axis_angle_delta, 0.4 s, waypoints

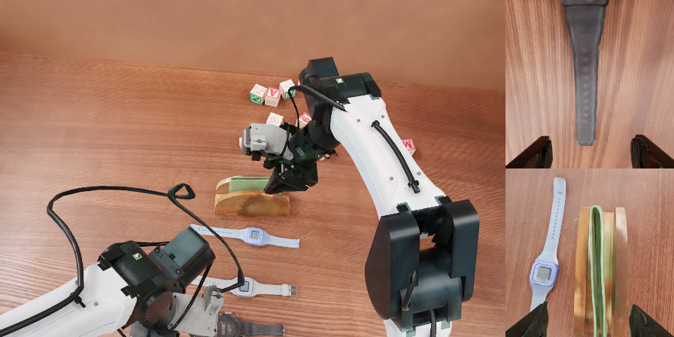R 415 -25 132, -10 51 -86, 99 10 -5, 48. L 164 125 61, -1 1 -100, -100 -3 1, 44. Camera 40 -17 805, 50 3 -87, 10 -99 2

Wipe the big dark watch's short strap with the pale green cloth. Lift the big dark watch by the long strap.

right position: 0.3 1.2 -1.1; rotation: -0.11 -0.54 -0.83 1.5; gripper: 4.8
left position: -0.1 -0.1 -4.3; rotation: 0.47 0.88 -0.05 1.9; gripper: 4.3
